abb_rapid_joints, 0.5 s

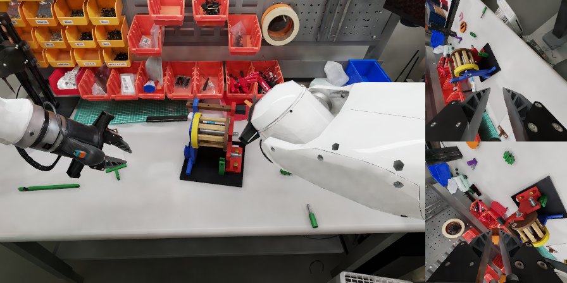R joints 72 -80 -53 -109 -42 -28 23, 547 -24 276, 78 5 -62, -50 65 -58, 11. L joints -95 -34 96 -102 -38 -32 -50, 433 281 214, 37 -46 -81, -69 44 -57, 22. Camera 85 38 672, 67 7 -74, 10 -99 0
T_ROB_R: MoveAbsJ [72.2,-79.8,-53.2,-108.8,-41.8,-28.2,22.6], vmax, fine, tool0;
T_ROB_R: g_MoveTo 11.1;
T_ROB_L: MoveAbsJ [-95.0,-33.9,95.9,-102.0,-38.5,-32.5,-50.3], vmax, fine, tool0;
T_ROB_L: g_MoveTo 22.2;

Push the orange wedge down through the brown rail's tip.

T_ROB_R: MoveAbsJ [71.9,-80.0,-51.2,-106.0,-26.2,-24.5,30.2], vmax, fine, tool0;
T_ROB_R: g_MoveTo 0.0;
T_ROB_L: MoveAbsJ [-93.4,-38.8,95.9,-94.4,-36.1,-40.8,-60.0], vmax, fine, tool0;
T_ROB_L: g_MoveTo 22.9;
